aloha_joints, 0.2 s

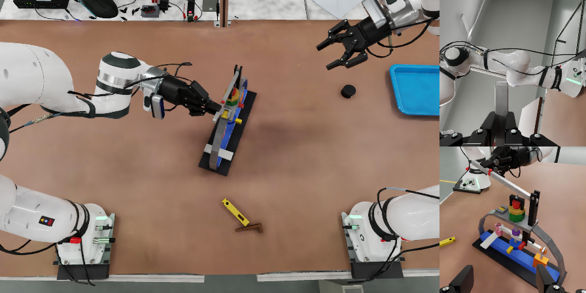R joints 16 -7 -13 -123 53 97 -117, 447 -284 401, -21 80 -57, 97 26 1, 69. L joints -17 5 -14 -135 -92 92 -145, 286 43 374, -46 -89 2, -22 9 -97, 14. Camera -88 36 1046, 36 0 -93, -1 -100 0
[-0.297, 0.085, -0.248, -2.351, -1.608, 1.605, -2.523, 0.16, 0.279, -0.126, -0.222, -2.141, 0.926, 1.689, -2.043, 0.79]

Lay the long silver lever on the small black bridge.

[-0.296, 0.083, -0.247, -2.354, -1.606, 1.603, -2.487, 0.00, 0.279, -0.126, -0.222, -2.141, 0.926, 1.689, -2.043, 0.80]
